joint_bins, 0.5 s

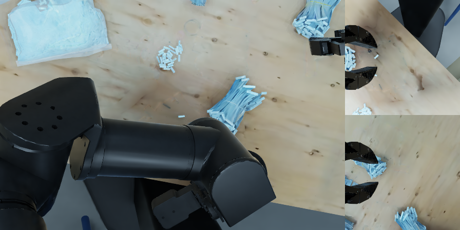R joints -46 -57 79 -105 60 -48 56, 282 -232 112, 0 0 -100, -26 97 0, 43. L joints -36 17 -105 -99 -78 -46 -75, 71 -1 33, 7 4 -100, 84 53 8, 44. Camera 297 199 850, -20 -18 -96, 3 -98 18

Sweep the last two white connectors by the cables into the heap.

128 128 128 128 128 128 128 104 123 118 116 135 116 115 139 105
